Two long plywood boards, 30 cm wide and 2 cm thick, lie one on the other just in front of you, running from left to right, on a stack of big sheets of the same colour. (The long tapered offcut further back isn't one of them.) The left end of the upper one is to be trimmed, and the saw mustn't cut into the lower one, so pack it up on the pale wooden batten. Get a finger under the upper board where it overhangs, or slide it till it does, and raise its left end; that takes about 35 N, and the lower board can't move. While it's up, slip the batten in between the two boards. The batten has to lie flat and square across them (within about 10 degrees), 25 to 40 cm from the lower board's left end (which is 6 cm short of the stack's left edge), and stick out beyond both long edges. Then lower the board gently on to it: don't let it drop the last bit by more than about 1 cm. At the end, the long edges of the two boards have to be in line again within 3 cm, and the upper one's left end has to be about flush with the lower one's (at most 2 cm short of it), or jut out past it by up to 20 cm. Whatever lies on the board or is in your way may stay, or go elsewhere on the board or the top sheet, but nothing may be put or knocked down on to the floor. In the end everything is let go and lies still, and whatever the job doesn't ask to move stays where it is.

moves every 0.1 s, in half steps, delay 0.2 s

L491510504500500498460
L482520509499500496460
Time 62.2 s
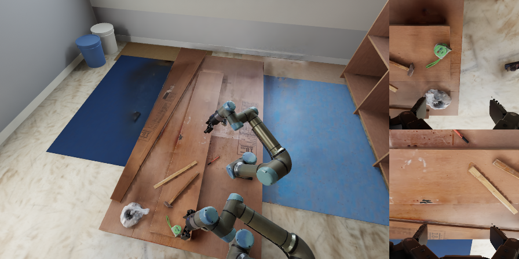C550 R520813514452587510479500402087 L482816338455589508480499402087

L461546518498500490460
L448562524497500488460
L427588531497500482473
L416600536497500480484
L407612540496500476500
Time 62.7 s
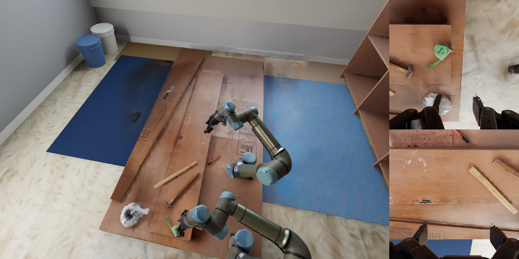C550 R520813514452587510479500402087 L475824342460591507480499402039

L406608543496500478500
L404610543496500478500
L404610543496500478500
L404612543495500479500
L406610543496500476500
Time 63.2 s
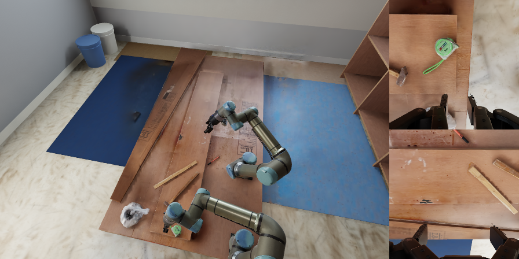C550 R520813514452587510479500402087 L454849351477597505480500402030

L406612543496500478500
L405612541496500478500
L414610534496500483500
L425604530496500485500
L438600522498500490500
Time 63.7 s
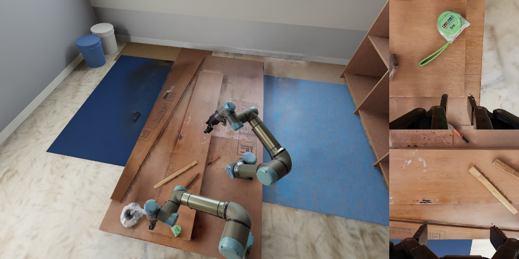C550 R520813514452587510479500402087 L432875361494600501480500402030

L440598517
L449594511
L455588509
L469566508
L479546505
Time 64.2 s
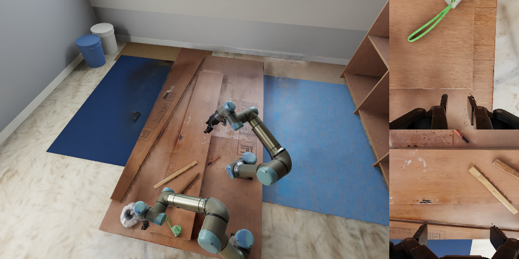C550 R520813514452587510479500402087 L418897365499600500480500402030

L490522502
L494510500
hold
hold
hold
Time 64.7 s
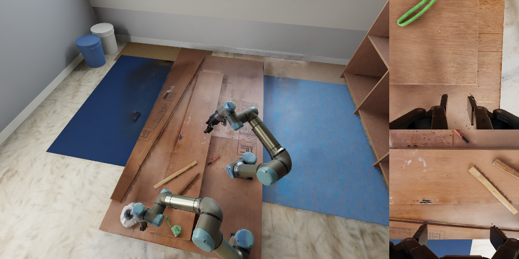C550 R520813514452587510479500402087 L414904366499600500480500402030

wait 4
L500516500
L500532500
L502548500
L504552499
L512536497
L518516497
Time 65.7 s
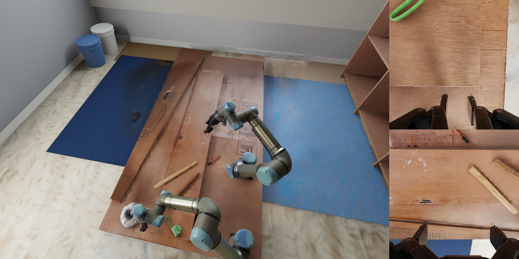C550 R520813514452587510479500402087 L414910366499600500480500402030

L518502497
L513496501
L510498499
L510496499
L518498497
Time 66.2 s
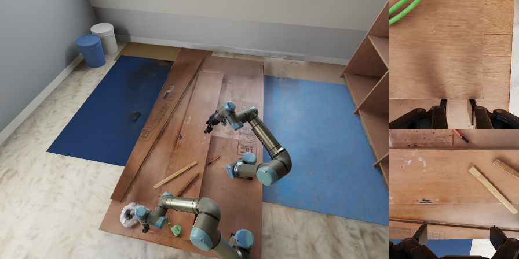C550 R520813514452587510479500402087 L417914366500600500480500402030

L524498496
R495508487501496498464 L528500497
R488516476501492496464 L530500496
R500500500500500500466 L500500500
R500500500500500500481 L500500500
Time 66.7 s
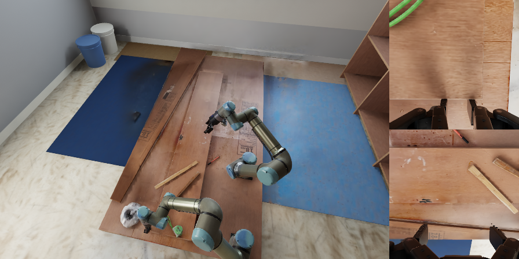C550 R519814513452587510481501402078 L419914365499600500480500402030

R502496501 L488502503
R495504489 L495498503
L493498504
hold
hold
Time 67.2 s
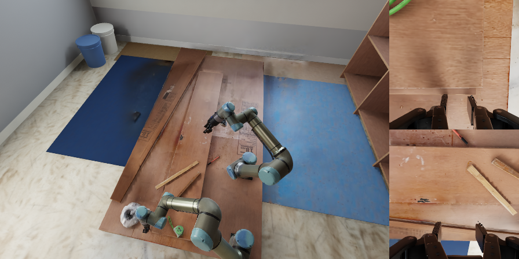C550 R519814512452587510482501402051 L418914365500600500480500402030

hold
L508500500
L515500500
L515498500
L508496500
L506496499
L506496500
L506496500
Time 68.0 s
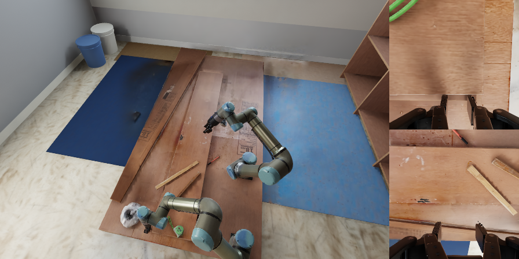C550 R519814512452587510482501402051 L420914365500600500480500402030

L506496500
L506496500
L506496500
L508498500
L508498498
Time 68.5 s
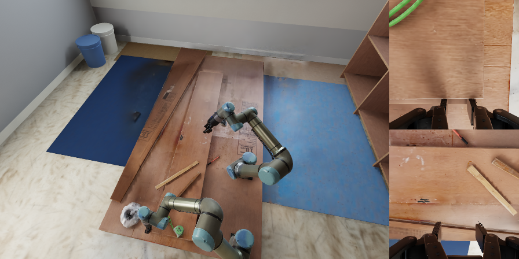C550 R519814512452587510482501402051 L421914365500600500480500402030

L510498498
L512498499
L514498498
L514498498
L514500498
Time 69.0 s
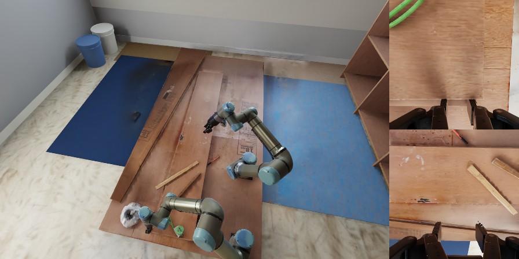C550 R519814512452587510482501402051 L422914364499600500480500402030

L514500498
L514500498
L516500498
R496508491500496498500 L514500498
R491514482501494498500 L514502498
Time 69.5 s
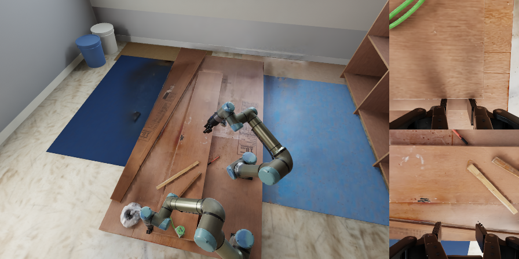C550 R519814512452587510482501402051 L424913364499600500480500402030

R488516478501492496500 L512502499
R488514478501494498500 L510502499
R488516478501492496500 L508502500
R487518474503492495500 L508502500
R487518474503490495500 L508502500
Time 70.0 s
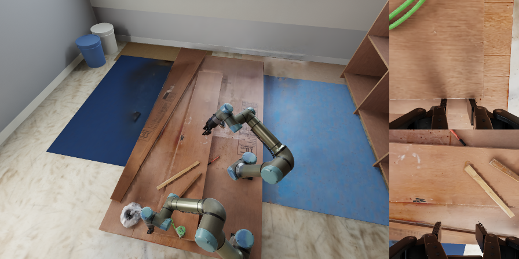C550 R517817508454588508486502401051 L425913364499600500480500402030

R487518474501492496500 L508502500
R487518474501492496500 L508502500
R491514482501494498500 L508502500
R491514482501492498500 L506502500
R491514480501492498500 L504502501
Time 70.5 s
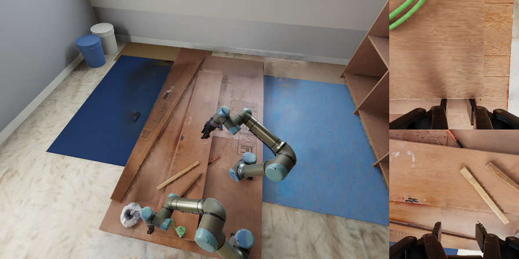C550 R514820503456590506493503400051 L425913363499600500480500402030

R487518472501490496500 L504502501
R487518474503492495500 L502502501
R487518474503492495500
R487518474501492496500 L500502502
R487518474501492496500
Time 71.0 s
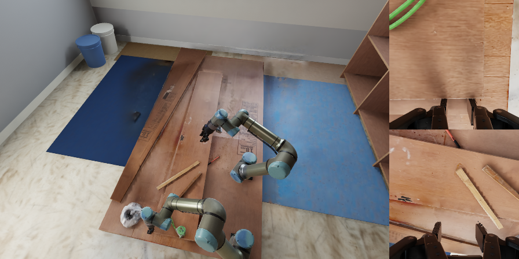C550 R511824498459591505499505400051 L425913363499600500480500402030

R488518476501492496500 L499500502
R488518476503492495500
R488520476501490496500 L496498501
R487520474501490496500 L496496501
R487518474501490496500 L494496501
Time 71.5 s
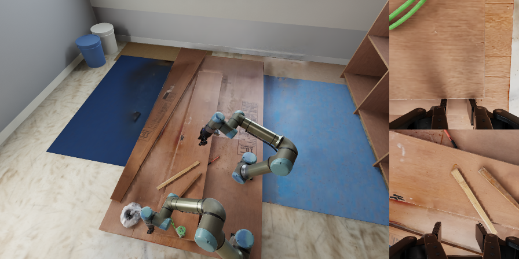C550 R508828492461592503506506400051 L425914364500600500480500402030

R487518474503492495500 L496496501
R487518474503492495500 L494496501
R487516474501492498500 L496496501
R487516474501492496500 L494496501
R487518474501492496500 L496494499
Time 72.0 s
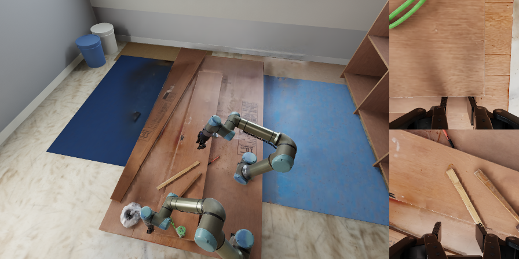C550 R505832486465594502513507401051 L425913364500600500480500402030

R487518474503490495500 L496490499
R488516476501490498500 L498488499
R488518476501490496500 L498486500
R487518474501492496500 L498486500
R487518474503492495500 L498486500
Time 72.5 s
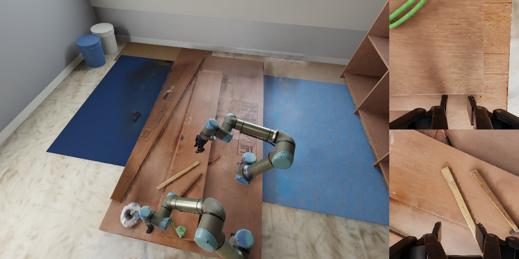C550 R502835481468595500521507402051 L424912364500600500480500402030

R487514474503492497500 L496484501
R488514476501490498500 L496484501
R487514474501490498500 L498480500
R487516474501490496500 L498476500
R485516475503492495500 L498472500
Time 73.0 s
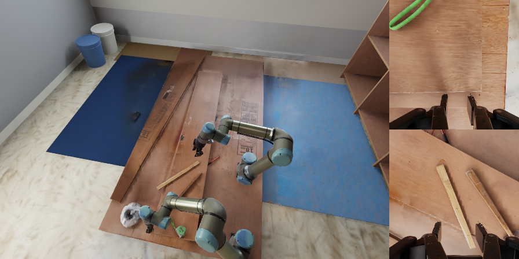C550 R500839475471596499527507404051 L424910364500600500480500402030

R485516475503492495500 L498472500
R487516474501492498500 L500472500500502502500
R487516474501492498500 L500472500
R487516474501492498500 L500472500
R487518474503490495500 L500472500
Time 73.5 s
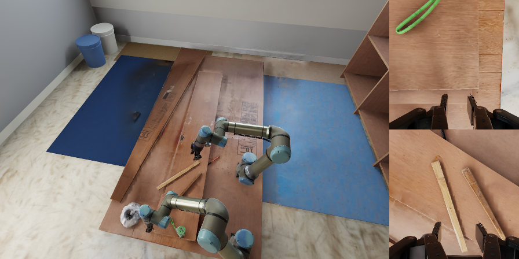C550 R497843469474597498534507406051 L425905364500600500479500402030

R488514476501490496500 L504476501500504502540
R486514477501490496500 L510480499500508502540
R487516474501492496500 L516484498500510500540
R487516472501492496500 L516484498500510500540
R487516474503492497500 L516484498500510500533
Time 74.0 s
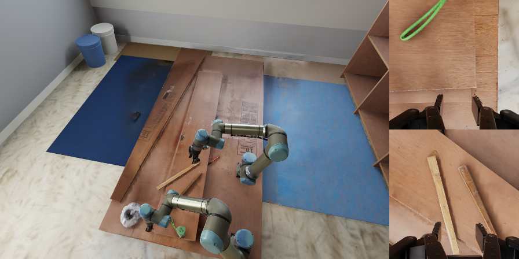C550 R494847464478597497541507409051 L426900364499600500476500403049

R485516475503490497500 L518484497500510502522
R487516474503490497500 L518484497500510500510
R488516476501490496500 L516484498500510500500
R488516476501492496500 L516488498500510500500
R485516475501492496500 L518492497500510502500
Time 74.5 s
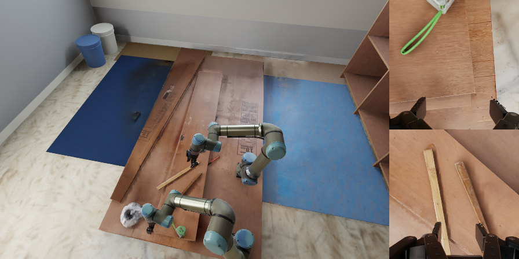C550 R491851458481598498547507412051 L430898363500600500468500405088

R487516472501492498500 L518494499500510502500
R487516474501492498500 L518494499500510502500
R488516476501490498500 L518494497500510500500
R485516475503490495500 L518494497500510500500
R487516474503490495500 L518494497500512500500
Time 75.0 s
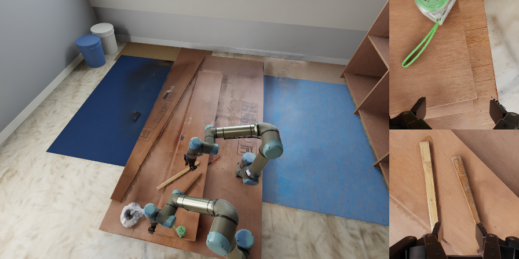C550 R488855452484599497553506416051 L434897363499600500461500408088

R487516474503492495500 L518494497500512502500
R488516476501492496500 L518494497500510502500
R487516474501492496500 L518494497500510500500
R487516474501490496500 L518494497500510500500
R489516474501490498500 L518494497500510500500
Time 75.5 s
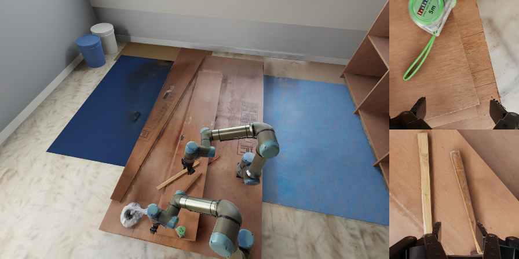C550 R485859446488599498559505419051 L438896362499600500453500412088

R488516476501490498500 L518494499500510502500
R487516474501492498500 L518494499500510502500
R485516475503492495500 L518494497500510502500
R487516474503492495500 L518494497500510500500
R488518476501492496500 L518494497500510500500
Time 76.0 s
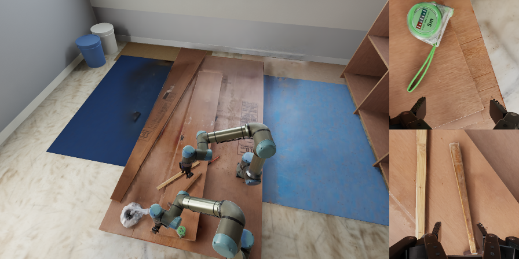C550 R482863441491600498565504424051 L443895361499600500446500416088

R490518476501492498500 L518494497500512500500
R487518474501492498500 L518494497500510500500
R487518474501492498500 L518494497500510502500
R486518477501492496500 L520496497500510500500
R488518476501492496500 L518494497500512502500
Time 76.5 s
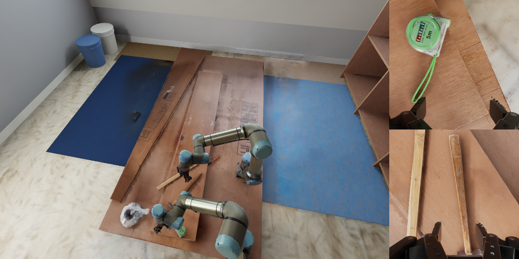C550 R479867435494600499569503428051 L447895361500600500439500420088

R487518474501492498500 L518494497500512500500
R490518476501494498500 L518494497500510502500
R488520476501494498500 L520496497500510500500
R488520478 L520494499500512500500
R490522478501494498500 L522494498500512500500
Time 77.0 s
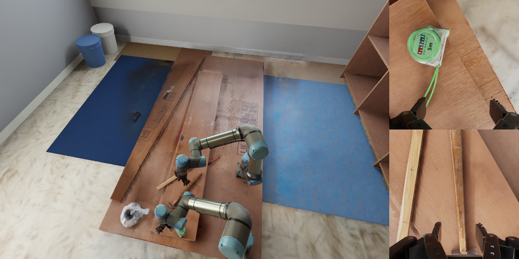C550 R477871430497600499573501432051 L451894360500600500433500426088

R488520478 L522494498500512502500
R488522476501494498500 L522496496500512502500
R488522478 L522494496500512500500
R491518480500496500500 L518494497500510500500
R491518482 L522494496500510500500
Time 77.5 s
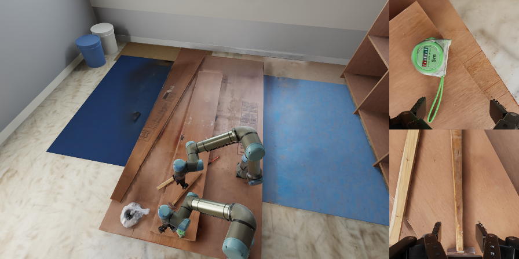C550 R474876425499600500576500435051 L456893360500600500426500433088

R489520482500498500500 L524496496500512502500
R489524480 L528496495500512502500
R488524478501498498500 L528498497500512502500
R490524478 L528496495500510500500
R491524480 L528496495500510500500
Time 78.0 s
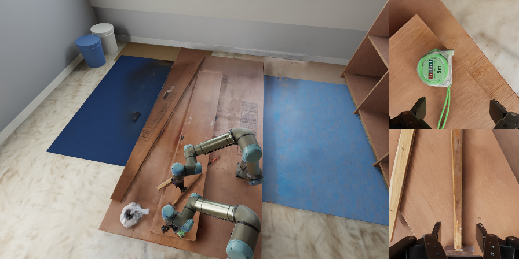C550 R472881421500600500577500436051 L462893359500600500420500439088

R492520485 L522496496500508500500
R492518485 L522500496500506500500
R492518485 L520500497
R492520485 L522502496
R493518487 L518500497500502502500
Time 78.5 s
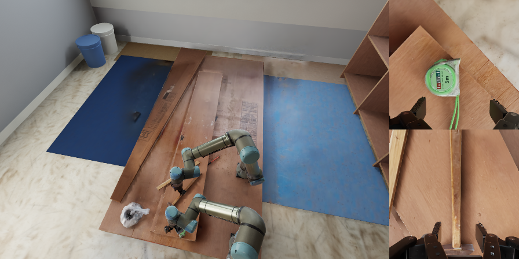C550 R470886417501600500577500436051 L468893358500600500417500445088

R495514489 L516500498
R495512489 L514500497
R495512489 L514500497
R494512491 L512500497
R496510491 L510500498
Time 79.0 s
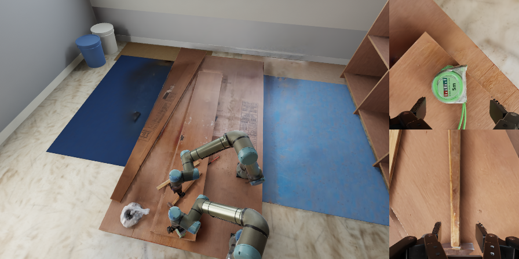C550 R469890415501600500577500436051 L472894357500600500416500446088

R496508493 L510500498
R496508493 L508500498500502500500
R497506495 L506498499
R497506495 L506500499
R499506494 L506500499
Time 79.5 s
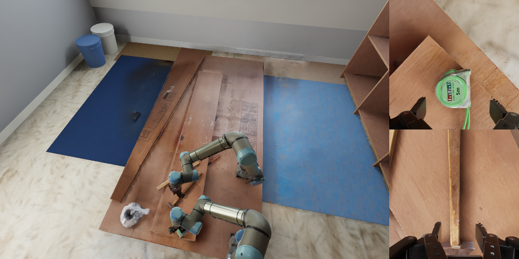C550 R468892413501600500577500436051 L474894356500600500416500446088

R497506495 L506500500
R497504495 L506498500
R497504497 L506498499
R499504496 L504500499
R499504496 L504500499
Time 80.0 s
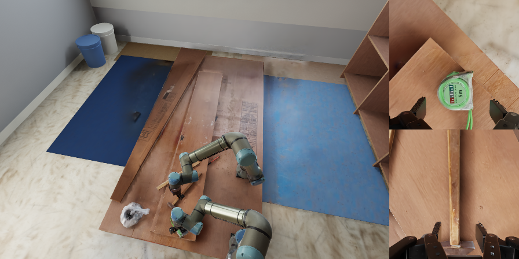C550 R467893412501600500577500436051 L476894356500600500416500446088

R499506496 L504500499
R499506496 L504498499
R497504495 L504498499
R499504494 L504498499
R497504497 L506500499
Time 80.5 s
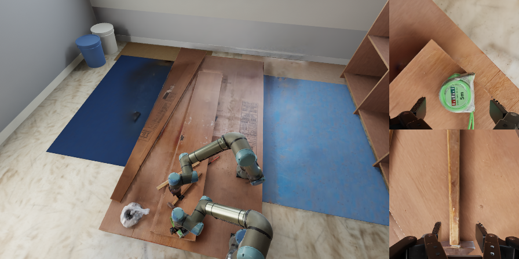C550 R467894412501600500577500436051 L476894356500600500416500446088

R499504496 L506500499
R500504498
hold
hold
hold
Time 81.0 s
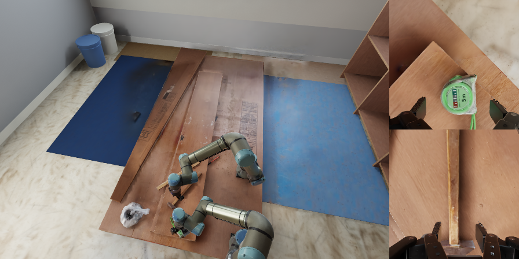C550 R467895411500600500577500436051 L478894356500600500416500446088

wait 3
R498512499500498500500 L499512502
R496524499 L497524503500498500500
R494544500 L492546502500496500500
R492558502 L490560502500494500500
R494556501 L492558500
R495544503 L494548501500496500500
R499530502 L498534499
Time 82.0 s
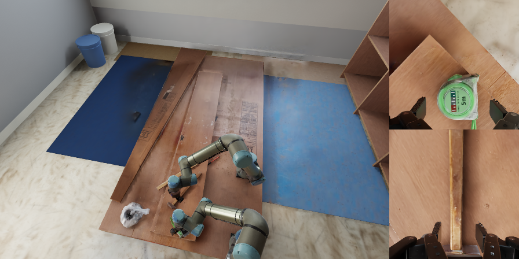C550 R465903410500600500578500437051 L476902356499600501417500444088

R500526502 L500528500
R500516502500498500460 L501516498500500498460
R500508502500498500460 L500508498500500498460
R500502502500498500460 L500502498500500500460
R502502501500500500465 L498500500500500500460
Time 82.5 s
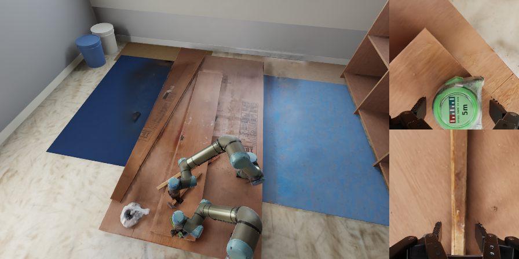C550 R465909411500600500578500437042 L476909356499600501418500443079

R500502502500500500475 L500500500500500500460
R502500501500500500475 L500500500500500500460
R502500501500500500475 L500500500500500500460
hold
hold
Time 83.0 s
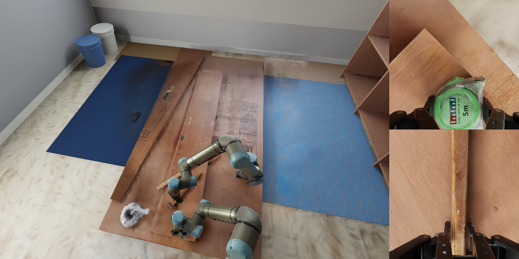C550 R465909411500600500578500438024 L476909356499600501418500443065

hold
hold
R502484501 L500484500
R502470501 L500470500
R487448516500498500490 L528456495500508502490
R473436532500494500490 L557456488500518502490
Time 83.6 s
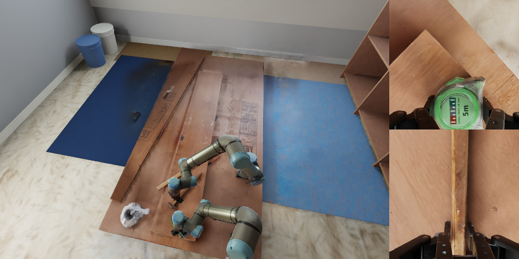C550 R465908411500600500578500438024 L476908356500600500418500443065

R442452571500486500490 L599472477500532500490
R422476597498480500490 L619490472500538500490
R402498618499478502490 L635502470500542500490
R402502618500476500490 L635500470500542500490
R401502620500476500490 L631508471500542500490
